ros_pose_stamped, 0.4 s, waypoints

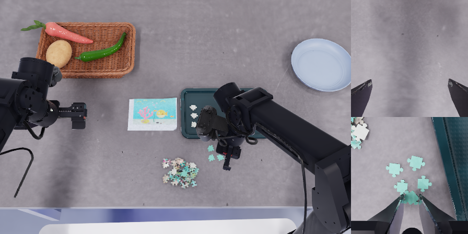R 266 -158 33, -7 10 -99, 94 -32 -10, 17. L 312 264 139, 24 0 -97, -1 -100 0, 87. Camera -4 -3 848, 41 -2 -91, -3 -100 1
right_pose: {position: {x: 0.2662, y: -0.1582, z: 0.0335}, orientation: {x: -0.811, y: -0.581, z: -0.001, w: 0.061}}
right_gripper: {position: 0.0173}
left_pose: {position: {x: 0.3117, y: 0.2641, z: 0.1387}, orientation: {x: 0.993, y: -0.006, z: 0.118, w: 0.000}}
left_gripper: {position: 0.0870}

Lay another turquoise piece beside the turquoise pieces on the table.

right_pose: {position: {x: 0.2766, y: -0.1769, z: 0.0239}, orientation: {x: -0.833, y: -0.551, z: -0.002, w: 0.047}}
right_gripper: {position: 0.0162}
left_pose: {position: {x: 0.3117, y: 0.2641, z: 0.1389}, orientation: {x: 0.993, y: -0.006, z: 0.119, w: -0.001}}
left_gripper: {position: 0.0878}
